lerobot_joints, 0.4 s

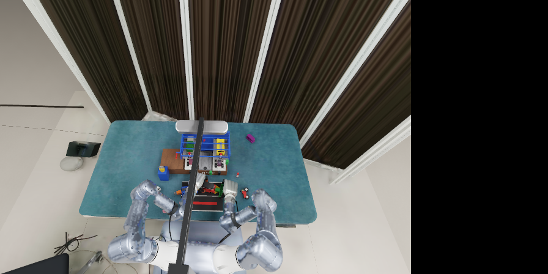R joints 62 -109 7 -96 -10 94 -31, 376 -111 20, 11 63 -77, 99 -16 0, 80, tips -27 80 124, -38 148 135, -34 77 77, -48 82 64, -65 80 58. L joints -76 -108 -13 -91 10 76 39, 392 -12 37, -6 -48 -87, 99 -17 2, 41, tips -5 95 121, 12 127 148, 13 82 72, 32 78 72, 49 80 66. Camera -93 -35 1273, 56 3 -82, 5 -100 0
{"right_j1.pos": 61.9, "right_j2.pos": -108.6, "right_j3.pos": 6.8, "right_j4.pos": -95.7, "right_j5.pos": -10.2, "right_j6.pos": 94.3, "right_j7.pos": -30.5, "right_grip.pos": 77, "right_thumb_x.pos": -27.4, "right_thumb_y.pos": 80.4, "right_thumb_z.pos": 124.2, "right_index_x.pos": -38.3, "right_index_y.pos": 147.8, "right_index_z.pos": 134.7, "right_middle_x.pos": -34.3, "right_middle_y.pos": 77.5, "right_middle_z.pos": 77.0, "right_ring_x.pos": -47.6, "right_ring_y.pos": 81.6, "right_ring_z.pos": 64.5, "right_little_x.pos": -65.2, "right_little_y.pos": 80.3, "right_little_z.pos": 58.1, "left_j1.pos": -76.1, "left_j2.pos": -107.5, "left_j3.pos": -12.6, "left_j4.pos": -91.4, "left_j5.pos": 10.2, "left_j6.pos": 76.4, "left_j7.pos": 38.9, "left_grip.pos": 40, "left_thumb_x.pos": -4.6, "left_thumb_y.pos": 95.4, "left_thumb_z.pos": 120.6, "left_index_x.pos": 11.8, "left_index_y.pos": 126.9, "left_index_z.pos": 147.8, "left_middle_x.pos": 13.1, "left_middle_y.pos": 81.7, "left_middle_z.pos": 71.5, "left_ring_x.pos": 32.4, "left_ring_y.pos": 78.5, "left_ring_z.pos": 72.2, "left_little_x.pos": 49.3, "left_little_y.pos": 80.1, "left_little_z.pos": 65.6}

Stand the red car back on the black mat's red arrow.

{"right_j1.pos": 62.0, "right_j2.pos": -109.0, "right_j3.pos": 6.9, "right_j4.pos": -95.7, "right_j5.pos": -10.2, "right_j6.pos": 94.8, "right_j7.pos": -30.7, "right_grip.pos": 92, "right_thumb_x.pos": -28.3, "right_thumb_y.pos": 75.8, "right_thumb_z.pos": 126.9, "right_index_x.pos": -37.8, "right_index_y.pos": 151.2, "right_index_z.pos": 134.3, "right_middle_x.pos": -34.3, "right_middle_y.pos": 77.5, "right_middle_z.pos": 77.0, "right_ring_x.pos": -47.6, "right_ring_y.pos": 81.6, "right_ring_z.pos": 64.5, "right_little_x.pos": -65.2, "right_little_y.pos": 80.3, "right_little_z.pos": 58.1, "left_j1.pos": -76.3, "left_j2.pos": -107.8, "left_j3.pos": -12.8, "left_j4.pos": -91.5, "left_j5.pos": 10.0, "left_j6.pos": 76.7, "left_j7.pos": 39.2, "left_grip.pos": 26, "left_thumb_x.pos": -4.6, "left_thumb_y.pos": 95.1, "left_thumb_z.pos": 120.9, "left_index_x.pos": 11.8, "left_index_y.pos": 126.7, "left_index_z.pos": 147.7, "left_middle_x.pos": 13.1, "left_middle_y.pos": 81.7, "left_middle_z.pos": 71.5, "left_ring_x.pos": 32.4, "left_ring_y.pos": 78.5, "left_ring_z.pos": 72.2, "left_little_x.pos": 49.3, "left_little_y.pos": 80.1, "left_little_z.pos": 65.6}
